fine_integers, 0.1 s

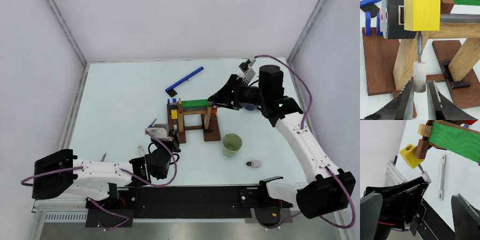R 278 -101 295, 47 82 -34, 28 -50 -82, 58. L 216 50 188, 98 -20 -5, -18 -95 25, 10. Camera -185 7 961, 50 2 -87, 0 -100 -3
27820,-10092,29541,-19833,-24,-6891,5847,21600,5030,18753,20759,530,19253,976

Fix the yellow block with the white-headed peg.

27839,-10088,29568,-19832,-25,-6893,5956,21823,5096,18959,20796,395,19321,0
